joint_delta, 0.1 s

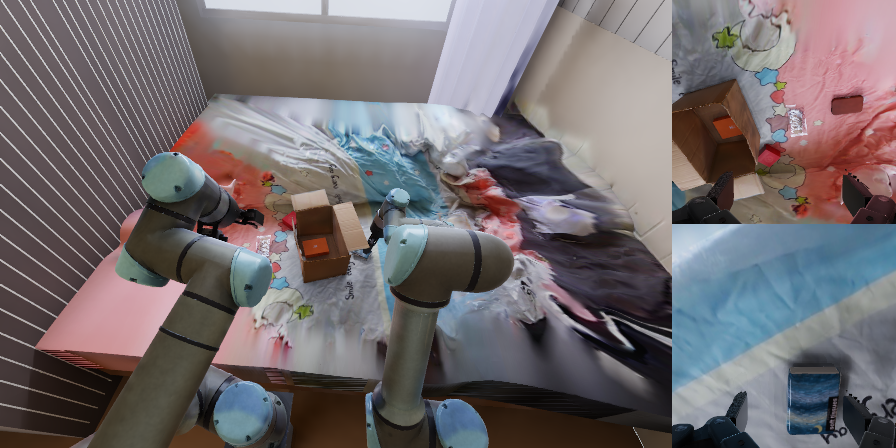R joints 88 -58 99 -135 -78 -66, 636 -70 44, 5 21 -98, -91 41 4, 78. L joints 73 -127 112 -103 -81 -14, 370 313 449, 49 3 -87, -2 100 2, 87. Camera -87 53 987, 66 2 -75, 7 -100 3

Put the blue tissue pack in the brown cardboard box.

R498493529468526506501
